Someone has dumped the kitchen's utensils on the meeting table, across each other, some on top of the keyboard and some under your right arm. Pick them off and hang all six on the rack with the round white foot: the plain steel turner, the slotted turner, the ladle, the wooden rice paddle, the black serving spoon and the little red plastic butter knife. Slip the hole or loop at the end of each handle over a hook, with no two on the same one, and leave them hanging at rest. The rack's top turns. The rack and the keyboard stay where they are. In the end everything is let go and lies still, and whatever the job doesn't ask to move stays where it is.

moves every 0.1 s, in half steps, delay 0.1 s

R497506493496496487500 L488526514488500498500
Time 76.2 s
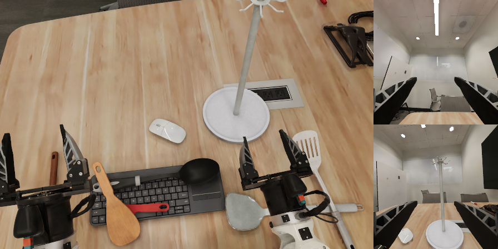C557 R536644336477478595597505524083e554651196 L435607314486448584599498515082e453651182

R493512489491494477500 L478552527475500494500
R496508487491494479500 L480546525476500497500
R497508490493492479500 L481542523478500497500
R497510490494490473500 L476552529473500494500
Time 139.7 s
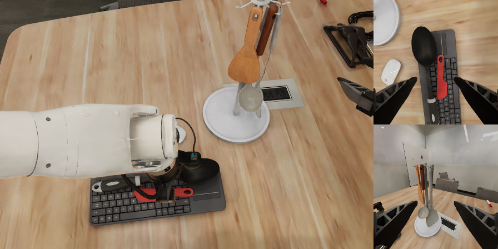C557 R576616355438517576577500563082e622573234 L485679325510599511502511401082e426569281

L495512493499502508500
L495512495499502508500
L495512493499502506500
L495510493497502506500
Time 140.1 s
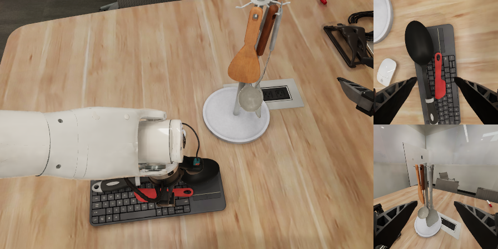C557 R576616355438517576577500563082e622573234 L484682323506599510500510401082e429569282

L498506498e518490503
Le512490502
L497498506
L497498504
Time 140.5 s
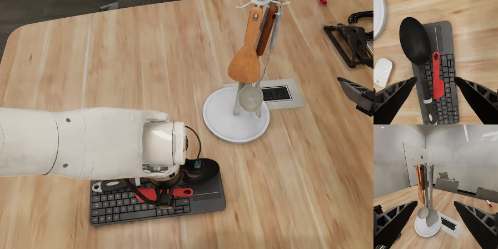C557 R576616355438517576577500563082e622573234 L484683322504600508498509400082e431569283

hold
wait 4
L498508498502498502460
L499518496502496502460
L501526492497498504464
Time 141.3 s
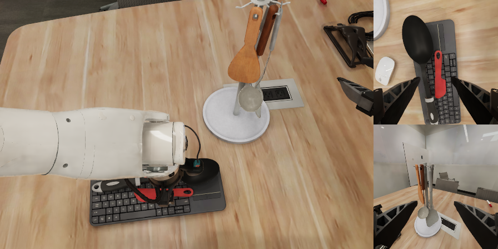C557 R576616355438517576577500563082e622573234 L484683323503599510500510401058e431569283

L503528496497498504482
L500530500500498502493
L498532500e517512508
L500534500e519512509
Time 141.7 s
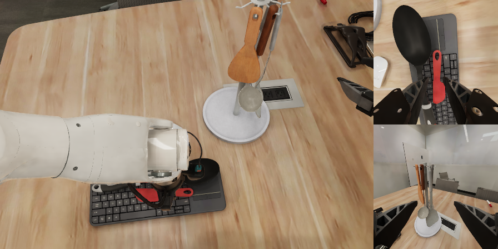C557 R576616355438517576577500563082e622573234 L484689323501600510501510400031e433573285

L500532502
L500528500
L502522500
L502516500
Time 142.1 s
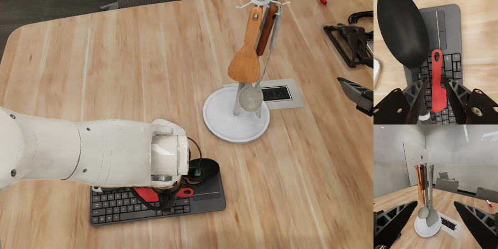C557 R576616355438517576577500563082e622573234 L484695323501600510501510400031e435576286

L500512498
L500506498498500500469
L502504498498500500469
L502502498500500500482
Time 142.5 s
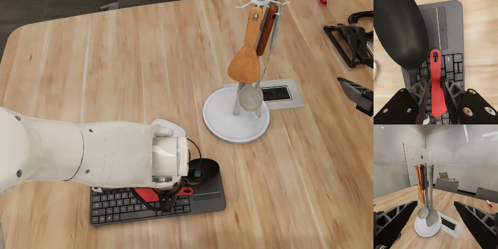C557 R576616355438517576577500563082e622573234 L484696324501600510501510400019e436577287

L501502496500502500482
L501502496500502500482
L501494494
L501484492
